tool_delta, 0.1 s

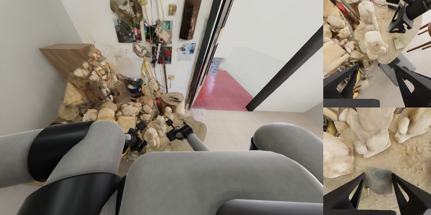R 75 675 354, -30 88 36, 81 4 59, 68. L -126 544 252, 35 84 42, 76 1 -65, 89. Base. Camera 754, 0 72 70, 100 0 0

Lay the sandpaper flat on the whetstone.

R482478495504498497493 L500500500500500500501 B500500500
